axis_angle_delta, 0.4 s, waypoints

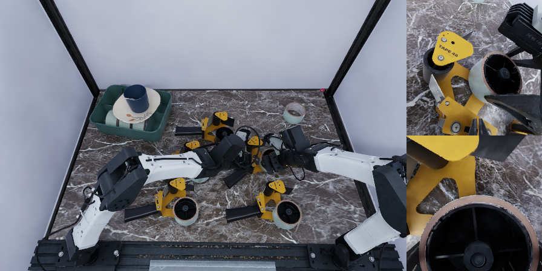R 332 -228 43, 43 25 -87, 46 -89 -3, 85. L 312 -133 83, 41 -67 -62, -51 -73 46, 3. Camera -121 12 860, 57 3 -82, 2 -100 -2

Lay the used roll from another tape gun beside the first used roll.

right position: 0.2 -0.1 5.5; rotation: 0.04 0.37 -0.93 0.1; gripper: 6.8
left position: -0.2 0.3 -0.9; rotation: 0.81 0.58 0.00 1.7
